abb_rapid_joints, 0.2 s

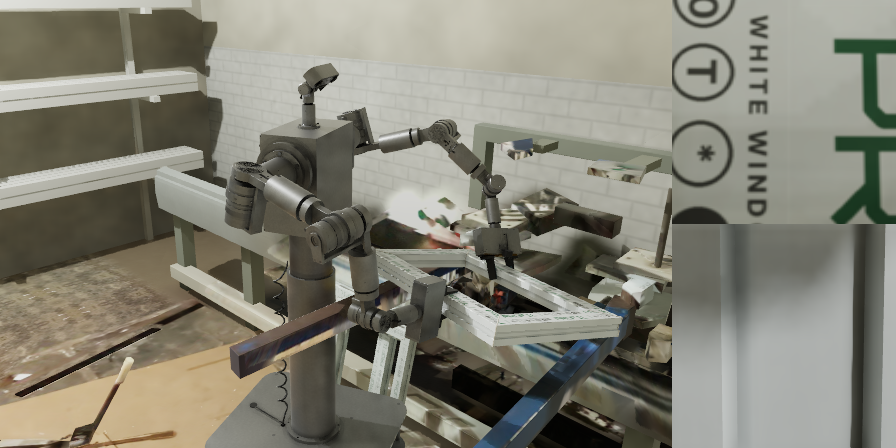R joints -13 68 102 75 87 73 93, 493 -183 1100, 36 91 -18, 6 17 98, 53. L joints -17 92 86 -55 141 40 67, 584 196 1028, 27 -47 -84, -68 -71 17, 63. Torso joints 141. Base. Camera 755 -1623 1840, -35 87 -34, 93 37 0
T_ROB_R: MoveAbsJ [-12.9,67.9,101.8,75.3,86.7,72.9,92.6], vmax, fine, tool0;
T_ROB_R: g_MoveTo 52.5;
T_ROB_L: MoveAbsJ [-16.8,91.6,86.2,-55.1,140.6,40.0,67.1], vmax, fine, tool0;
T_ROB_L: g_MoveTo 63.0;
Set_torso [141.3];
Set_base [0.0,0.0,0.0];

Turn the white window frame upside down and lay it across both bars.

T_ROB_R: MoveAbsJ [-15.8,68.5,103.1,74.2,87.8,74.2,91.1], vmax, fine, tool0;
T_ROB_R: g_MoveTo 11.7;
T_ROB_L: MoveAbsJ [-17.4,92.0,87.3,-54.8,141.6,40.5,66.8], vmax, fine, tool0;
T_ROB_L: g_MoveTo 22.9;
